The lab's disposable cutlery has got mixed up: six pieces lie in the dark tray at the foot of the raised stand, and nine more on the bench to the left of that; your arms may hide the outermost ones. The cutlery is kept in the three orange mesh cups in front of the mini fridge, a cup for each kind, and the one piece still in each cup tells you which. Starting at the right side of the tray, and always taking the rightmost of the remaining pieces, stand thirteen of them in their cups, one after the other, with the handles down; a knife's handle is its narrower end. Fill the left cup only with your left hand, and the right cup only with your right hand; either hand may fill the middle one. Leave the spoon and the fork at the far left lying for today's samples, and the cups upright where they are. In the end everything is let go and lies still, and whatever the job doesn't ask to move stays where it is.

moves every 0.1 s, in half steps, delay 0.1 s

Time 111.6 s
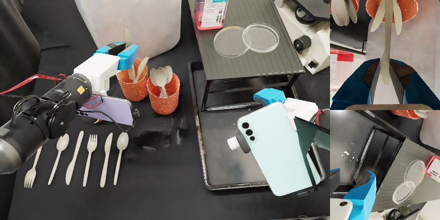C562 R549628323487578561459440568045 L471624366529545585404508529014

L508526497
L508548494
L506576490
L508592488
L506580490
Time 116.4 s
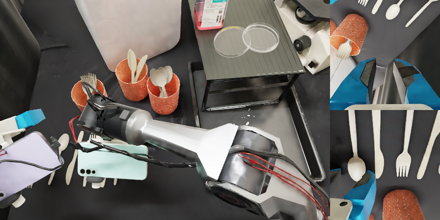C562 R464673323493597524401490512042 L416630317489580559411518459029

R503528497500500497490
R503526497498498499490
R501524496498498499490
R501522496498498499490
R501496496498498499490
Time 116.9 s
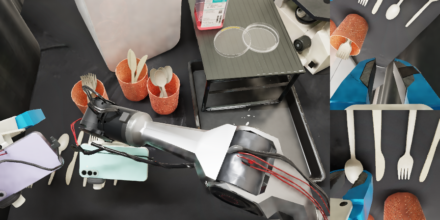C562 R464674322494597524401491512030 L416630317489580559411518459029

R503472497498498499490
R504426511500488513495 L520516501493508499500
R503380524501476527495 L537530503484516500500
R508352552514458549495 L574560506467532501500
R517348575526446565505 L600588507453544502500
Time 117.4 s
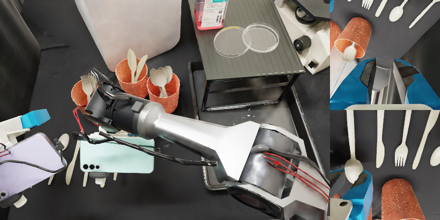C562 R466654327474593525404474497030 L425634318495585553406514469029

R521352595553446567500 L621610506445554506500
R522350603574454564500 L631618501443558511500
R533346605596474548500 L621624501453556515500
R545342607609490536500 L605626498462550517500
R566344604613508518500 L561608500478530513500
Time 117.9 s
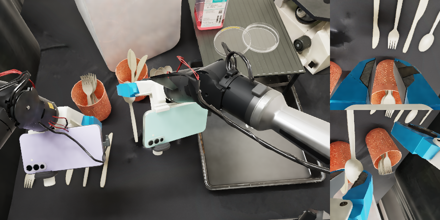C562 R472628343436560548423455455030 L448656319502598522400502501029

R554392578580512508500 L529566504491514508500
R535438548544512504500 L506534502497506503500
R515474523517506502500 L495520496
R508490512507504501500 L494518492
R506494508 L495518490
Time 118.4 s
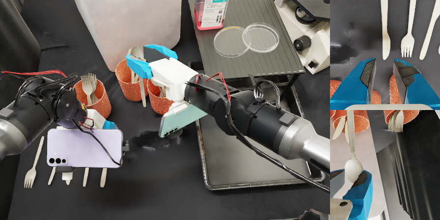C562 R477615352437539567423469445030 L452662320502598520400500508029

R506496508 L495518490
R505496507 L494514492
R503496505 L495508496
L498504499
hold
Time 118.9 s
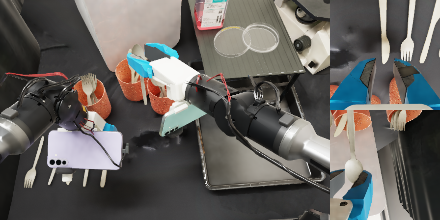C562 R478614353437537569422470445030 L451664319501598518400499509029

hold
hold
R508486507508500497500
R517470514518500492500
R536442531538502483500
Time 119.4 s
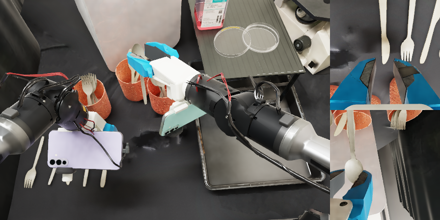C562 R478613354438536569422472444030 L451664319501598518400499509029

R555420547555504473500
R546488542548504475500
R529566528534502482500
R513630506513500490500
R504660493502498494500
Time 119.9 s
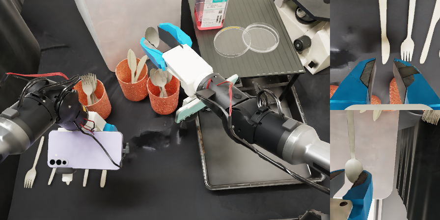C562 R487615360443523579419499442030 L451664319501598518400499509029

R503638490
R502608491
R498572493
R497552495
R497530495500498503514 L498514499
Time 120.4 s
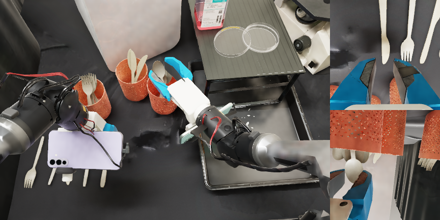C562 R489637359444524579418501442030 L451664319501598518400499509029

R495516493500498503514 L498528499500498500500
R497510495499498502508 L498538499
R494510495 L499540502
R505504478 L499534504
R516496463 L500530506
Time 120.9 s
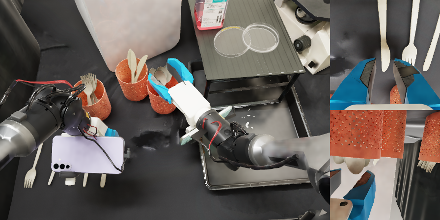C562 R490638358444522580418500442043 L451671318501599517400499509029

R533470436505492491500 L500524503
R543450416514490480500 L499518502
R540458413513490482500 L497514497500498500495
R535472422506492487500 L495510496500498500495
R528504455489500504495 L497508497500498500490
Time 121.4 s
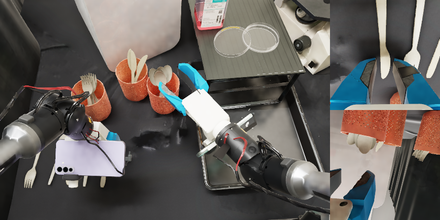C562 R498627344441519579421511439043 L451675318500598517400499509025

R521526484477508515495 L498510496500498500490
R513530498478508513490 L498510493500498500490
R506520500485504508492 L497510492500498500492
R500516497490500502500 L495490490499498502493
R497514495494500500500 L495468490497498500495
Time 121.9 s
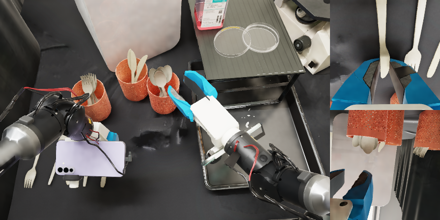C562 R501629342443522579419501442031 L451675319501598519400500508014

R495510496 L504426501505502494495
R497510497 L518384518516504487505
R498508499 L545360552538512474500
R498508499 L565354574554518465500
R498508499 L570354597565522464500
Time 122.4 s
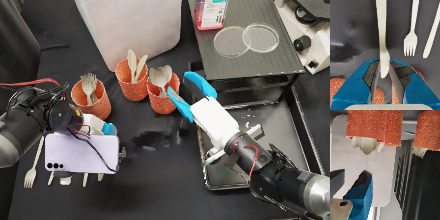C562 R500629342443522579419500442031 L455657323512594531401508514014

R498508499 L569352612574520466500
R500506500 L557356618580516474500
R500506500 L548354623582510478500
R500504500 L533348624583502487500
L522342625582496491500
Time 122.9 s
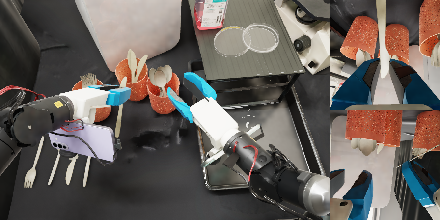C562 R500630342443523579419500442031 L468629349532559574406511532014

L513338620581486498500
L510342614578480504500
L503392595563472509500
L492436577551468512500
L486486546530476505500
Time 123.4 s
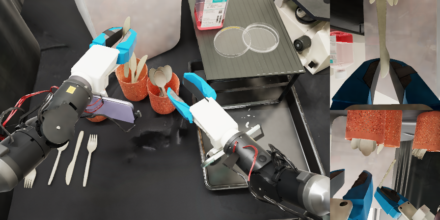C562 R500630342443523579419500442031 L470609370519522596403493521014

L492518522517488502500
L499518504507496498500
L506502500
L508486499505502497500
L506480500505502497500
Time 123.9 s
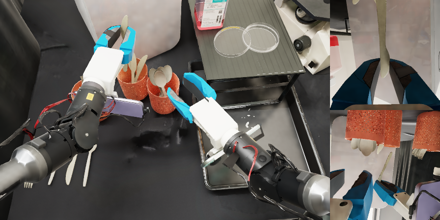C562 R500630342443523579419500442031 L469614372516519597402491518014

L504482501505500497500
L502486501
L502486501
L502492501
L503496500
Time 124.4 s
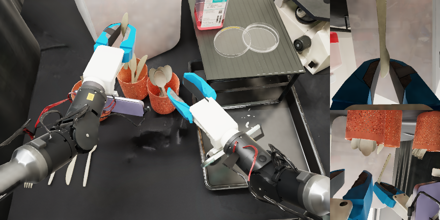C562 R500630342443523579419500442031 L470612372516517597402491518014

hold
hold
hold
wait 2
L498522499500500497500
L498544496
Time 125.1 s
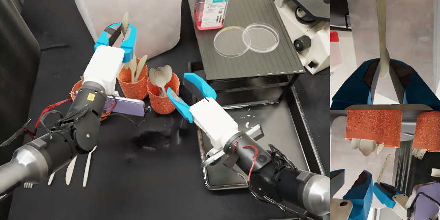C562 R500630342443523579419500442031 L470612372516517597402493517014

L498586490498500493500
L499616486497502492500
L500618484498502490500
L503606484498502490500
L502574489502500491500
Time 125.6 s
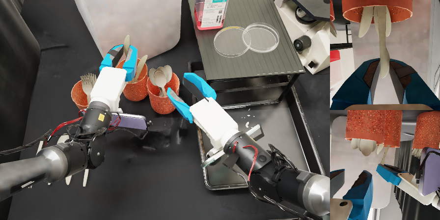C562 R500630342443523579419500442031 L468634370515519597401498516014

L502552491502502494500
L504526493503502497514
L504512493501502498514
L501504493500502500508
L501504493
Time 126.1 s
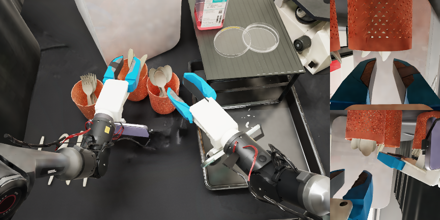C562 R500630342443523579419500442031 L468640369515517597401501515027

L498500472
L495490454
L491480418493504496500
L486470393488504492500
L492496396470508482500
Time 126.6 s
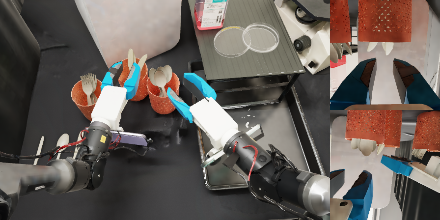C562 R500630342443523579419500442031 L468635358518518597402504518027

L500528408454514477500
L507552421443516477512
L506562426438514481512
L500562426437512491506
L492556430437510496500
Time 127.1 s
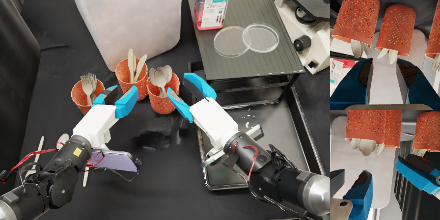C562 R500630342443523579419500442031 L468642342530547583405527519039

L473556427434508509500
L456558422431506519500
L413564420423502537500
L382568417419500549500
L366580419417500553500
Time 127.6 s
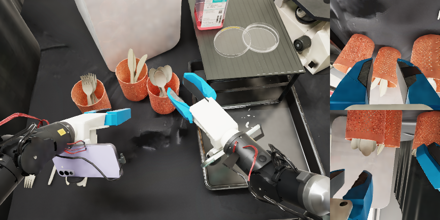C562 R500630342443523579419500442031 L458651329522583551403520510039

L361588423419500554500
L399584442443500538500
L438576462468498522500
L470548477485498508500
L483526486492498503500
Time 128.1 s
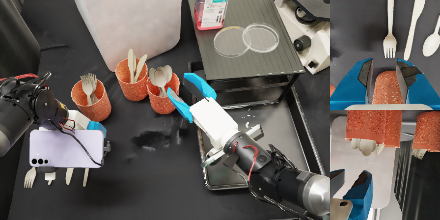C562 R500630342443523579419500442031 L442665321501598520400500507039

L486514488495500503500
L489510488
L489508488
L489508488
L490508487
L492508488
L495506490
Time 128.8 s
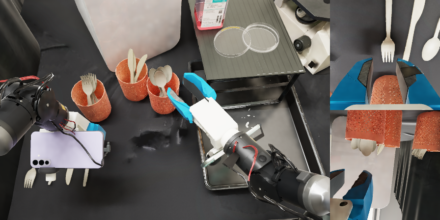C562 R500630342443523579419500442031 L441666320501598519400500506039

L497502495
L498500496
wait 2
L500518497
L498536496
L498542496
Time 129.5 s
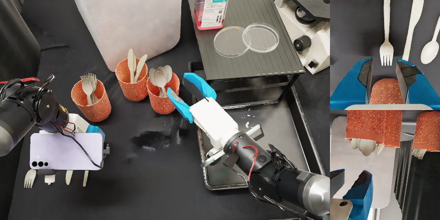C562 R500630342443523579419500442031 L440669318500599516400499506039

L500536506
L502524510
L502518510
L500514506503500500495
L500512503503500500495
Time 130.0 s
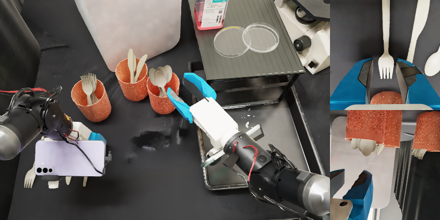C562 R500630342443523579419500442031 L440675317500599516400499507037

L502510501503498500490
L503510500503498500490
L501512498501498498490
L498512496500500500490
L498488496500500500490
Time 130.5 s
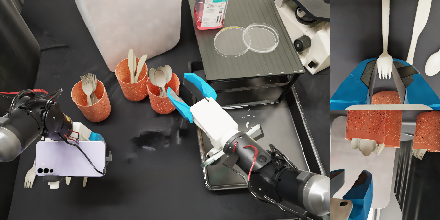C562 R500630342443523579419500442031 L440675318500598518400499506024

L500466494500500500490
L500418497508500499495
L500370506521500497495
L503334527546498495495
L503318539566498494505
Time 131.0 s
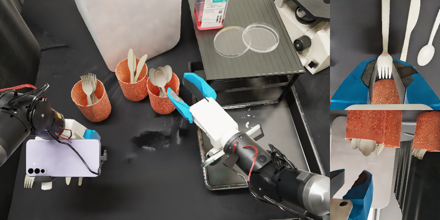C562 R500630342443523579419500442031 L439659317501597526400499506024

L504322569582496491500
L506328595589496489500
L509336616591500489500
L512334627593502490500
L517332628593506490500
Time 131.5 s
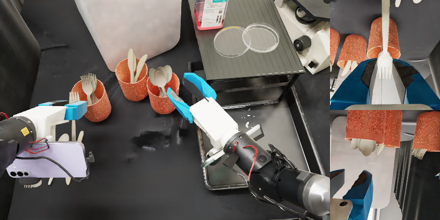C562 R500630342443523579419500442031 L439629335504568573400500505024

L518330623592510492500
L517370599580512493500
L517410578566512494500
L515474547541508496500
L512512523523506498500
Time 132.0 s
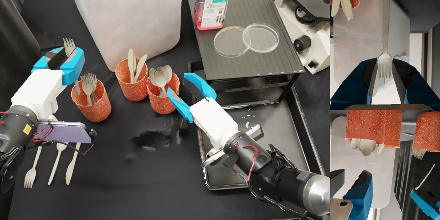C562 R500630342443523579419500442031 L441613354511527596401500511024

L505508510513502498500
L503492505510500495500
L500478506510498495500
L500474506508498497500
L500476506507500495500
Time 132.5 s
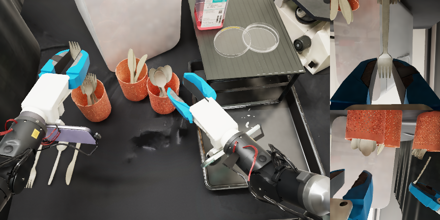C562 R500630342443523579419500442031 L441615355511525596401499511024

L505478504507500495500
L505480504507500495500
L502484504
L502492501
hold
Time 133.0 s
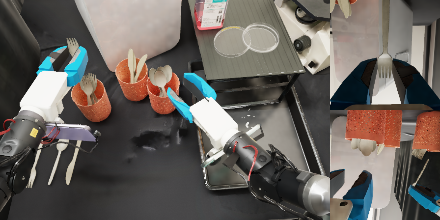C562 R500630342443523579419500442031 L441613355511522597401501511024

hold
hold
hold
hold
L500526497
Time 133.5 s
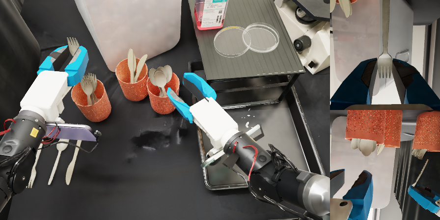C562 R500630342443523579419500442031 L441613355511522597401501511024

L500550494
L498590490499502502500
L498616487
L499614486
L496598486
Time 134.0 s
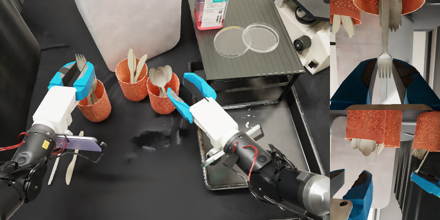C562 R500630342443523579419500442031 L442632353513524596401501513024

L495566490
L492542493
L493518496503498500514
L493504496503498500514
L493502496500498500508
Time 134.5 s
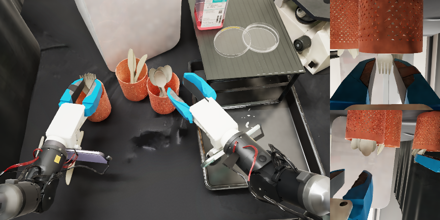C562 R500630342443523579419500442031 L443641352513522597401500514037

L494504495
L491500479
L489494464
L489462451503498500500
L490438447506500500500
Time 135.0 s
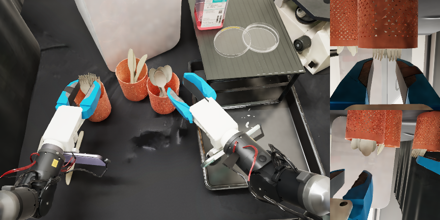C562 R500630342443523579419500442031 L440636347512520597401500512037

L487442447499498504500
L485460447491498508500
L478504452473496513495
L474532457460494516495
L468558451446492517494
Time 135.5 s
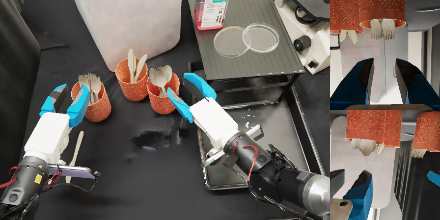C562 R500630342443523579419500442031 L437631338509529595401495511033

L465572443436492513500
L466582426426492510500
L469586410418494509500
L476590384404498504500
L471596365394496501500
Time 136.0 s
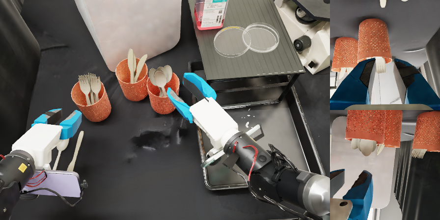C562 R500630342443523579419500442031 L431645324500572570401492509030

L474604359393496498500
L481604362402498495500
L489588406436498495500
L493572447466498497500
L498542477487498500500
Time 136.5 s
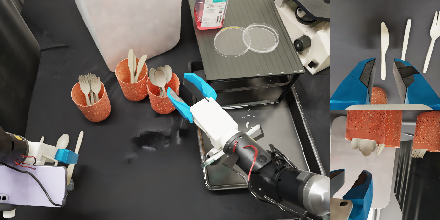C562 R500630342443523579419500442031 L427664303501598520401499511030

L498522487
L498508490
L498506490
L498506490
L498506490
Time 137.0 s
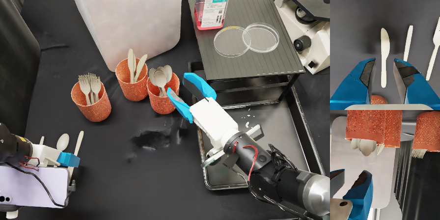C562 R500630342443523579419500442031 L427666303501598519400499510030

L498504490
L497504492
L498502493
L498502493
L498502496
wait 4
L498516499
L498534496
L498540496
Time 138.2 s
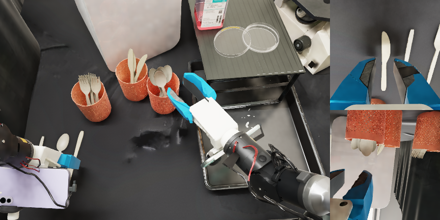C562 R500630342443523579419500442031 L427669300501599516400500509030

L498534506
L499524510
L499518507
L500512503503502500495
L500510500503502500495
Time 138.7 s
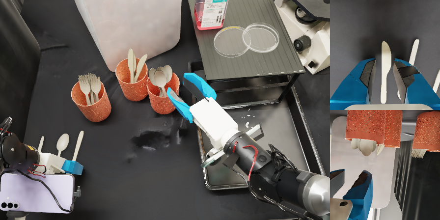C562 R500630342443523579419500442031 L427675300501599516400499509027

L501510498503502500490
L504510498503502500490
L503510497503502500490
L502512494501502498492
L501490496500502500493
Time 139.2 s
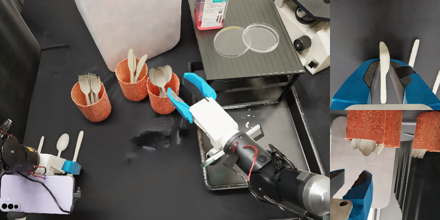C562 R500630342443523579419500442031 L427675300501598517400499509015

L501468496500502500495
L509432505503526505495
L519398521511550509505
L531388550523584517500
L542396565529606522500
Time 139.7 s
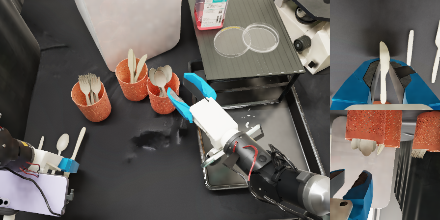C562 R500630342443523579419500442031 L429663302502598519405496530014

L550404580535616527500
L554404591539618531500
L558404598542616534500
L560404605547616538500
L564404610550612543500
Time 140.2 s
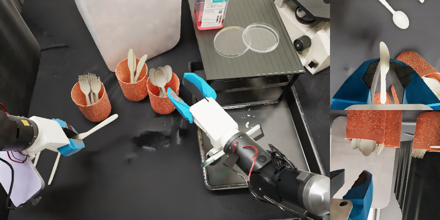C562 R500630342443523579419500442031 L441645319508591541467464587014

L565406609550610546500
L566404610552606550500
L566402610554604554500
L569400610557600560500
L569398610559598564500
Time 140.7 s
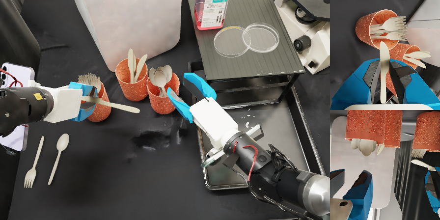C562 R500630342443523579419500442031 L452631337515580558539441571014

L571396608560592568500
L572396607563590570500
L573398605564584573500
L572400604567582576500
L570426597565572574500
